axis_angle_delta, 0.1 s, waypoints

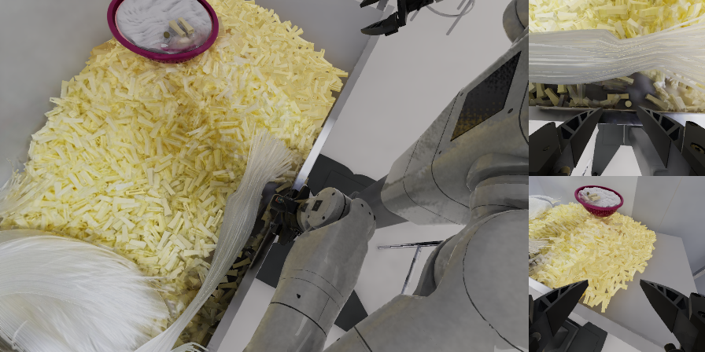R 266 -405 202, 75 32 -58, 40 -92 2, 89. L 236 181 71, 42 2 -91, 5 -100 0, 66. Camera 217 295 768, 14 -26 -96, -88 -48 0

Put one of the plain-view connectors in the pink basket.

left position: 1.2 0.2 -2.2; rotation: -0.23 -0.43 0.87 0.2; gripper: 6.7
